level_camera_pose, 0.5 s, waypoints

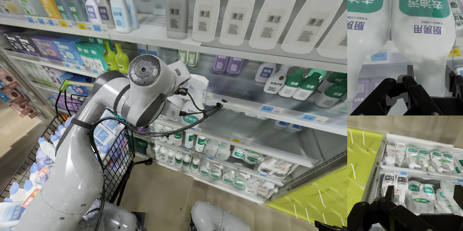R 577 680 56, 8 91 40, -98 0 18, 88. L -4 388 510, 17 69 70, -95 -8 31, 47. Camera 1134, -1 73 68, 100 1 0
R644670264508591540402500518088 L499597378517569570405492531047

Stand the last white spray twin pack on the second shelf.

R644670264508591540402500518089 L530619376516568571405492529008
